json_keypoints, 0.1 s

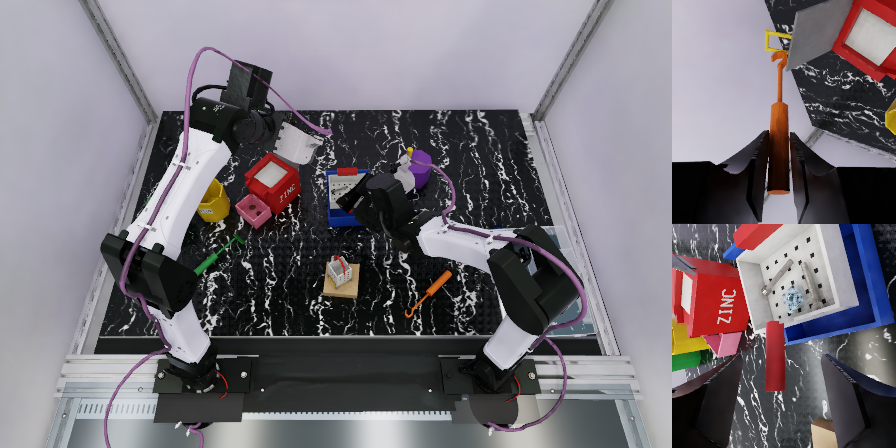R 363 -14 111, 75 36 -55, -15 -72 -68, 60. L 446 171 307, 63 -22 -74, -66 36 -66, 16. Camera -176 11 952, 51 1 -86, 0 -100 -1
{"right": {"points": [272.8, -57.6, 177.0, 368.9, 14.8, 137.7, 356.6, -42.8, 83.3]}, "left": {"points": [369.7, 197.4, 395.9, 433.9, 177.8, 294.8, 457.4, 165.0, 318.6]}}

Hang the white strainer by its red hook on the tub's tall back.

{"right": {"points": [266.9, -60.8, 181.6, 363.0, 11.2, 141.7, 350.2, -46.5, 87.4]}, "left": {"points": [372.7, 196.1, 395.7, 442.3, 174.0, 299.9, 455.4, 166.7, 313.2]}}
